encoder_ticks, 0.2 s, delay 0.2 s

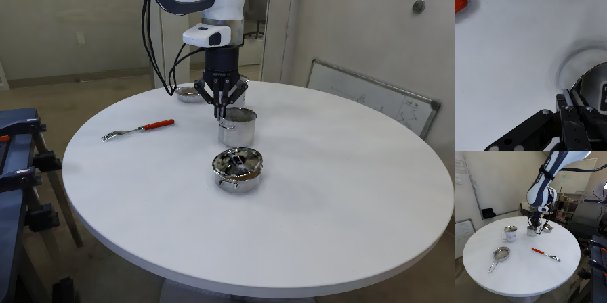R joints 24 37 -23 -115 21 147 97, 592 4 69, -2 -1 -100, 94 -35 -1, 3. Camera 314 -594 361, 39 77 -51, 90 -43 3
2320,2468,1787,739,2291,3718,3156,3

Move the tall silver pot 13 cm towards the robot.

2316,2461,1799,722,2305,3742,3137,0
